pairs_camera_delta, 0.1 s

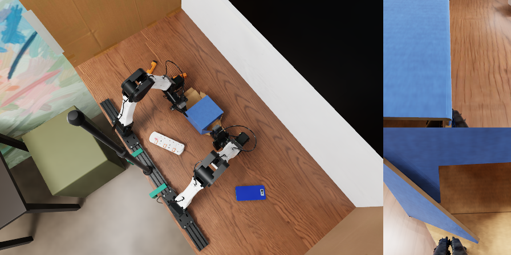R 115 39 1365, -56 -45 69, 76 -60 23, 0. L -28 -74 1364, 61 79 12, -76 62 -20, 2. Camera 1349, 1 -31 -95

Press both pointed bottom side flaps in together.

R: position x=+20 y=+11 z=-7 rotation rx=+1.2 ry=+0.7 rz=-0.7 grip=+15 | L: rotation rx=+0.1 ry=+0.1 rz=+0.0 grip=-2
